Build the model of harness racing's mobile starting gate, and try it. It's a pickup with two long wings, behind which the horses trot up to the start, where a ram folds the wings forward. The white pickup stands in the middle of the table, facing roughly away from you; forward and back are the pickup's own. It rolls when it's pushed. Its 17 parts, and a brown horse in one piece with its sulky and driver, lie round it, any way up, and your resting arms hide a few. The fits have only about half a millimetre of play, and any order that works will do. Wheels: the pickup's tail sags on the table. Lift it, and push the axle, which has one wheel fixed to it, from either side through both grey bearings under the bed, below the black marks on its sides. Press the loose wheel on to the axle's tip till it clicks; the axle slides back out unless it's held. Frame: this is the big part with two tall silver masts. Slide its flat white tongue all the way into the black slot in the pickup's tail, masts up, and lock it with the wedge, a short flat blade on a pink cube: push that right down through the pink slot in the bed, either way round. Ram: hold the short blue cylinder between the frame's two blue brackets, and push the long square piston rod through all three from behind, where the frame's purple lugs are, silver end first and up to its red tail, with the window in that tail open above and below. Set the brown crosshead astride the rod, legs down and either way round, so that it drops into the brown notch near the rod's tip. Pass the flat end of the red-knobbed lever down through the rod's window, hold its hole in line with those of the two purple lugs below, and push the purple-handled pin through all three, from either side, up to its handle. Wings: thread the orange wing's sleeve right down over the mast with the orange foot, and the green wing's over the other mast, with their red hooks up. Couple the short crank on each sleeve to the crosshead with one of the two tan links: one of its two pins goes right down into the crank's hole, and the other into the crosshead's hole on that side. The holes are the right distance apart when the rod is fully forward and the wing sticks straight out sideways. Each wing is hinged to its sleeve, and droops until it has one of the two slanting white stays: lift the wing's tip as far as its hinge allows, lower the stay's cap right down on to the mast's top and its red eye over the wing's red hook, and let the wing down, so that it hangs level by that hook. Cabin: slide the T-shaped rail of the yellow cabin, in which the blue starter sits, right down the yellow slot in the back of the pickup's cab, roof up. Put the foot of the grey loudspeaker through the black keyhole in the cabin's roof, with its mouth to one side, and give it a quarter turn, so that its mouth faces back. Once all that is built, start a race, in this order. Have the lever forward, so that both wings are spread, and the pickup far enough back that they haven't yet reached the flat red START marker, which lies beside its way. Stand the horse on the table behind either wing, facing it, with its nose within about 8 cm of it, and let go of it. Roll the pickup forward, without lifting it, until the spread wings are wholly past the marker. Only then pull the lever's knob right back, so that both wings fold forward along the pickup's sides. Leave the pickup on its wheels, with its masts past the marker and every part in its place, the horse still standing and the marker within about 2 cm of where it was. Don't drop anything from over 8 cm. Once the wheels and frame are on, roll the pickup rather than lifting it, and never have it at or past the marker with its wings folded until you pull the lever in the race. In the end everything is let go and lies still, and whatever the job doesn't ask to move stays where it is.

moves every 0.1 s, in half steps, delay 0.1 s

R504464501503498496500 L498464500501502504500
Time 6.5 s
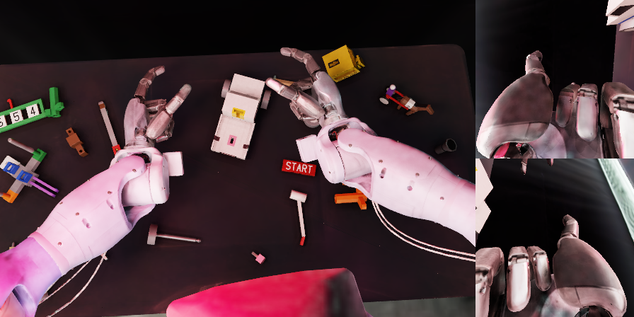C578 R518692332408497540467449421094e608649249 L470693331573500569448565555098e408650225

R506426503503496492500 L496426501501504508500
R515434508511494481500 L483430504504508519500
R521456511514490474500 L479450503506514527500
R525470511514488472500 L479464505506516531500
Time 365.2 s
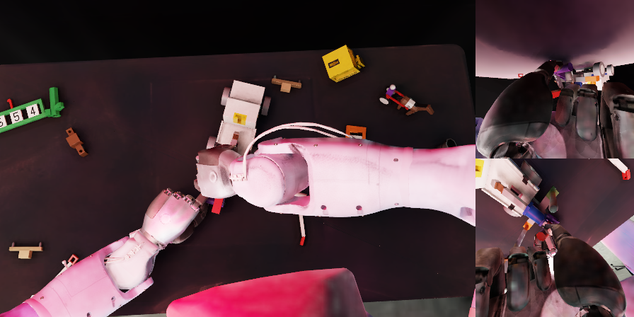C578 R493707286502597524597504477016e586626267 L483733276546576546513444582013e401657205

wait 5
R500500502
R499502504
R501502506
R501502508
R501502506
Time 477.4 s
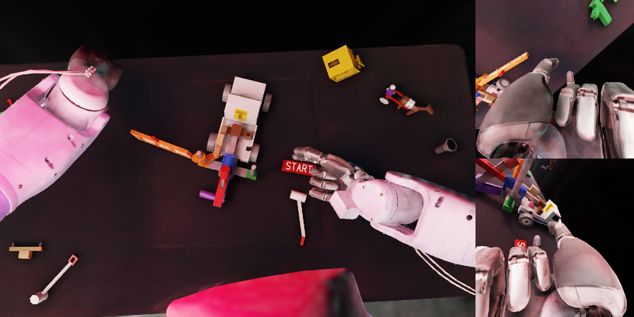C578 R531715296408511537490401504032e624644233 L428706328462593502497496600030e415612241

L475510503502496502500
L473510504499496504500
L473508504
L477510503500496502500
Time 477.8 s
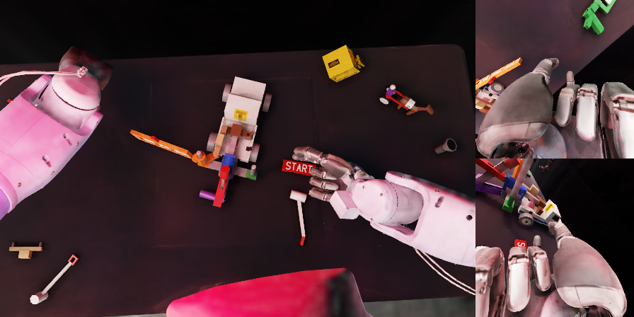C578 R531715296408511537490401504032e624644233 L423708329460592501494496600030e415614242

L475510503501496504500
L475510503501496504500
L473510503
L475510503500496502500
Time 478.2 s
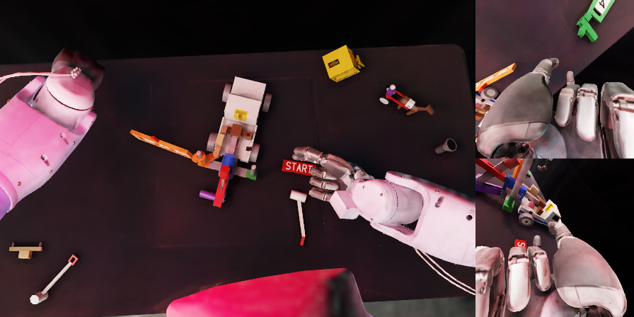C578 R531715296408511537490401504032e624644233 L418710329458591500491496600030e415616242

L473510503499496504500
L476510501500496502500
L476510501502496502500
L475510503502496502500
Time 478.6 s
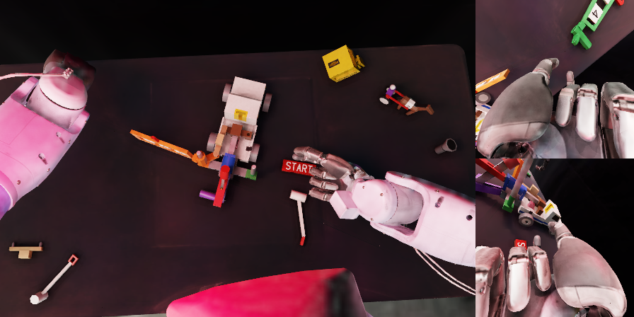C578 R531715296408511537490401504032e624644233 L412713329457590499488496599030e415618242

L475510503499496504500
L488506500
L488506500
L482506502500498502500
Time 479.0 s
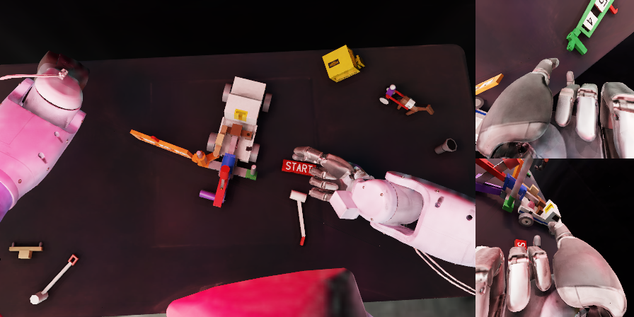C578 R531715296408511537490401504032e624644233 L408715330455589498486496599030e416620243

L484506502
L488506500502498502500
L488508500
L486506502
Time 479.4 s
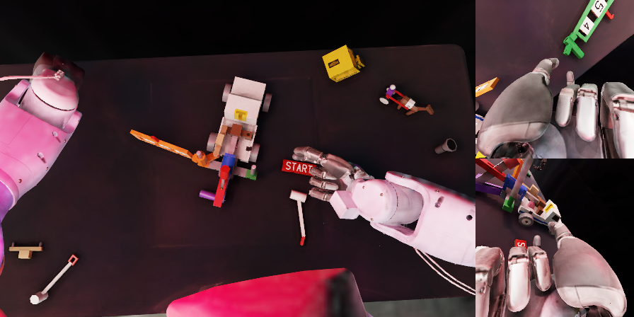C578 R531715296408511537490401504032e624644233 L405716330454589497485495599030e416621243

L490506501500498500500
L492506501
L492506501
L494504501500498502500
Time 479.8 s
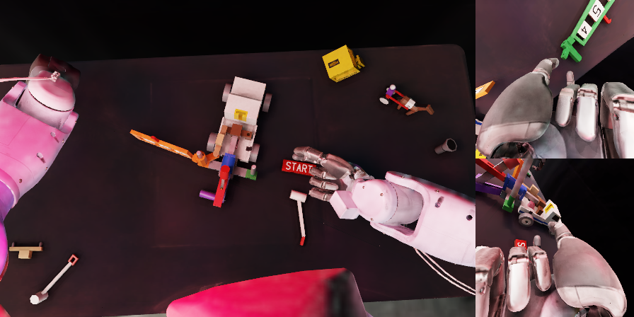C578 R531715296408511537490401504032e624644233 L403718330454589497484495599030e416623243

L494504501
L494504501
L496504501
L498504502
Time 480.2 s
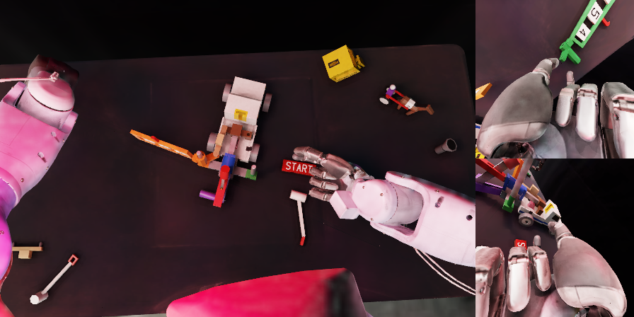C578 R531715296408511537490401504032e624644233 L401719330453588496483496598030e417624243

L496504501
L496504501
L496504499
L496504499
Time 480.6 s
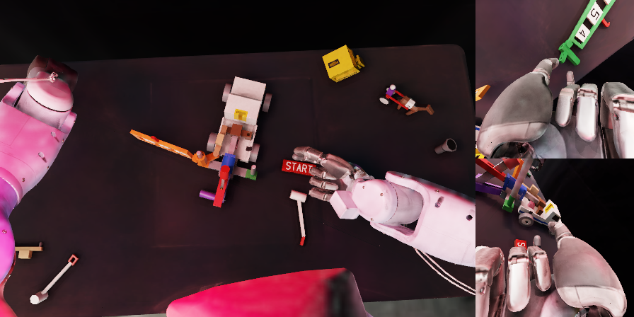C578 R531715296408511537490401504032e624644233 L400720330453588496483496598030e417625243

L496504501
L496504501
L496506501500498502500
L496506501
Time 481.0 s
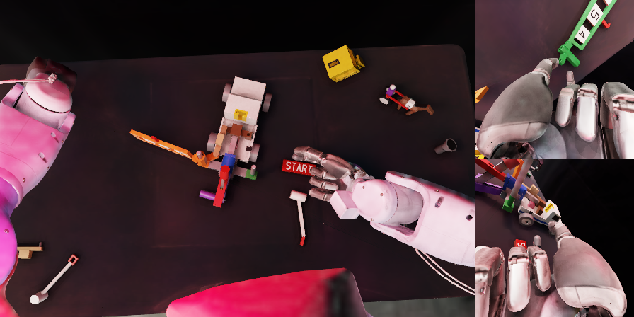C578 R531715296408511537490401504032e624644233 L399721330453588496483496598030e417626243

hold
hold
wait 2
L498506500
L496512499
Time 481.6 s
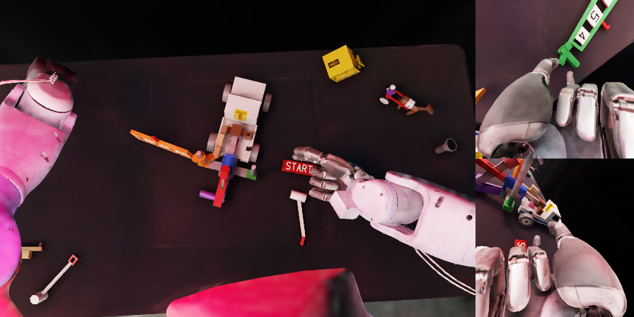C578 R531715296408511537490401504032e624644233 L399722330452588495482496598030e418627244

L496516499
L498514500
L500514500
L498512500
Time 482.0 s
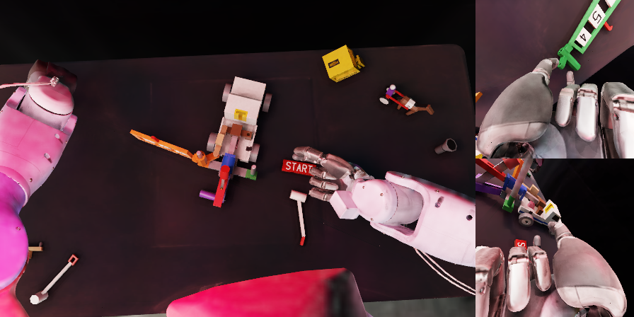C578 R531715296408511537490401504032e624644233 L398724330452588495482495598030e419629244

L498510500
L498508500
L500508500
L500508500
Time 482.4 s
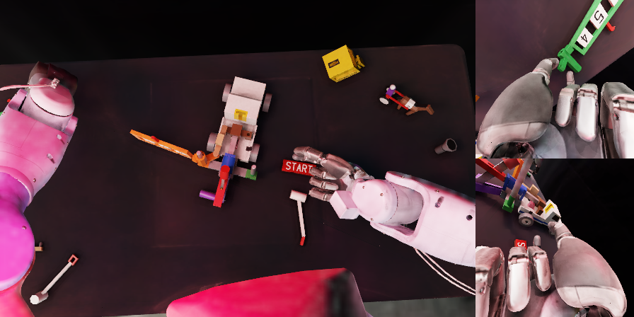C578 R531715296408511537490401504032e624644233 L398726330452588495482495598030e420631244

L500508500
L500508498
L500508498
L498506500
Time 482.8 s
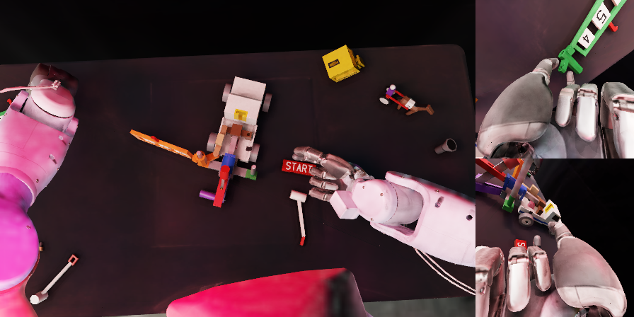C578 R531715296408511537490401504032e624644233 L397728329452588495482496598030e420632244

L498506500
L500508500
L500506500
L500506500500500498486
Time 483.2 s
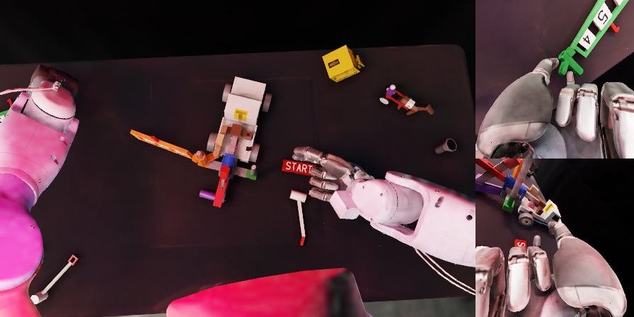C578 R531715296408511537490401504032e624644233 L397729329452588495482495598030e421634244

L498506500500500498486
L498508500500500500494
L500504500
L502502500500502500483
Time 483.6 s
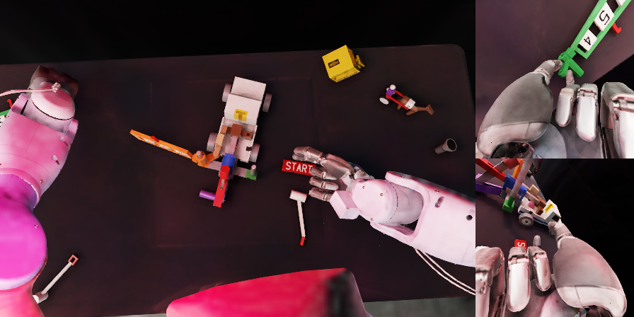C578 R531715296408511537490401504032e624644233 L397731329452588495482495598017e422635245

L500500500500500500483
L500500500500500500493
L498500500500500500493
L498500500500500500493
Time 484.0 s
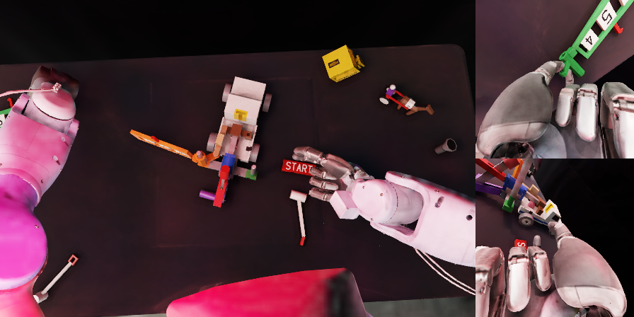C578 R531715296408511537490401504032e624644233 L397731329453588495482495598009e421635244

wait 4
L501488496
L501476492499498496493
L499470492499496496493
L501472492499496496493
L499472492499496496493
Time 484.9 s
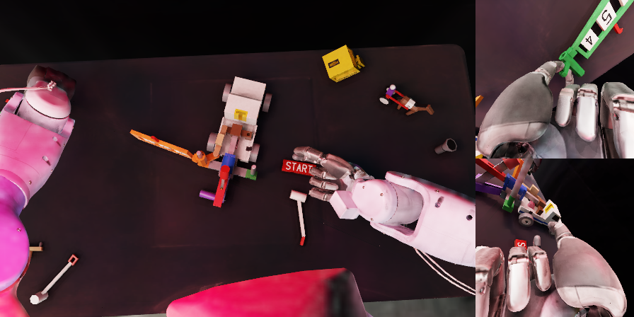C578 R531715296408511537490401504032e624644233 L397726328455589494481497598009e418630243

L499472492499498496493
L499478496
L499482490497496496493
L501484480495494491493
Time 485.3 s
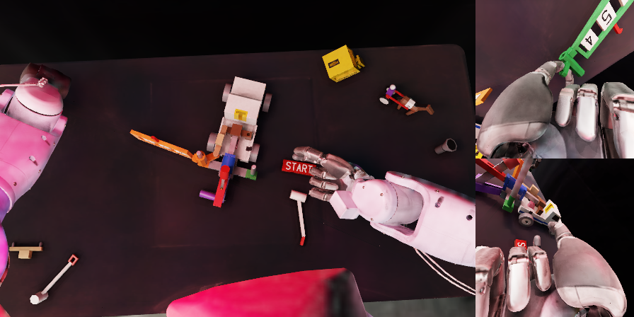C578 R531715296408511537490401504032e624644233 L398721326458590492479499598009e415625241

L501482478495494489493
L503482478493492489493
L503480480495492489493
L502484482497496492493
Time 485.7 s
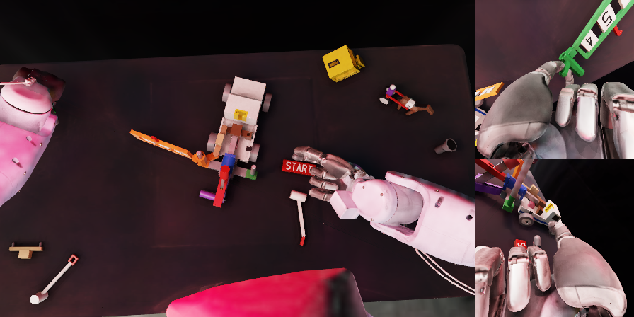C578 R531715296408511537490401504032e624644233 L399718321466593486475505597009e411621239

L500486482495496491493
L503484478493494489493
L503482478496492487493
L503482478496492487493
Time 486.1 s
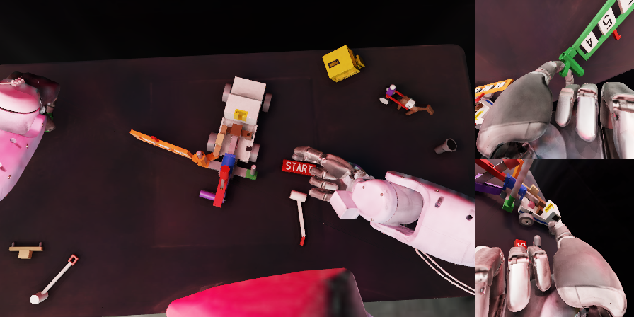C578 R531715296408511537490401504032e624644233 L399714317473595482472510595009e408618235

L503484478493494489493
L502488484495496493493
L504488484497496492493
L505484480495494489493
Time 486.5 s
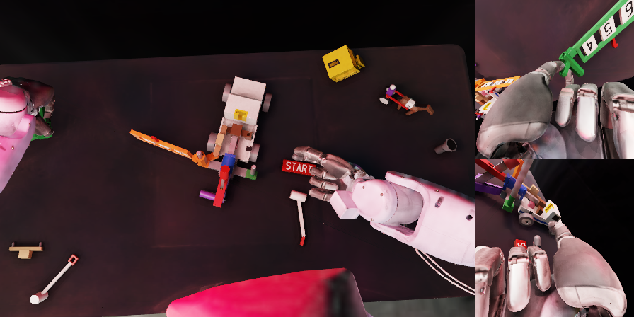C578 R531715296408511537490401504032e624644233 L400711313481596477469516594009e405616232

L503482478495492489493
L505482478495492489493
L505484476493494489493
L504488484495496491493
